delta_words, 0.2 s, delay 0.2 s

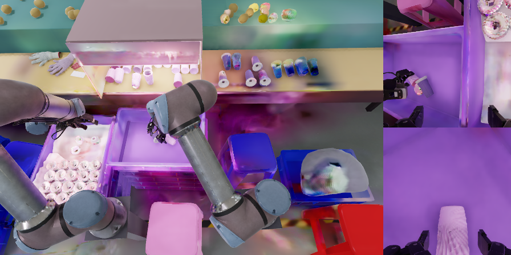R -170 1193 637, 15 98 -9, -55 0 -84, 71. L -549 961 592, 51 85 10, -86 51 1, 88. Camera 937, -2 86 51, 100 2 0

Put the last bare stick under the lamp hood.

R right 3 down 21 near 1 tipaway 0 close 40 L right 43 up 25 away 8 tipnear 1 tipright 8
